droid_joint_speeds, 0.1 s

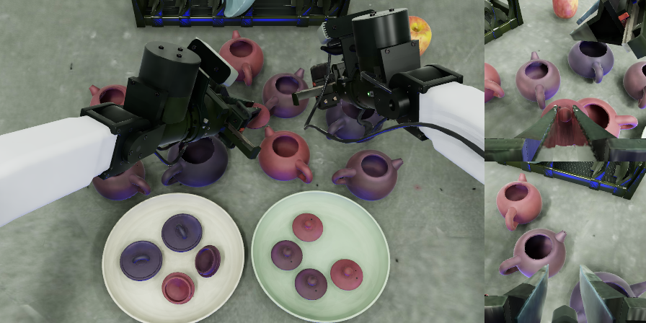R joints 19 108 79 -12 -1 -1, 500 -132 125, 68 25 -69, 34 -94 0, 26. L joints -31 109 73 3 15 11, 434 -15 132, 53 -64 -55, -76 -65 1, 12. Camera -15 -3 724, 52 0 -85, 1 -100 1

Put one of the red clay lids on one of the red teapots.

[0.11, 0.19, 0.26, -0.11, 0.09, 0.10, 0.71, 0.17, 0.07, 0.13, -0.13, 0.04, 0.07, 1.00]
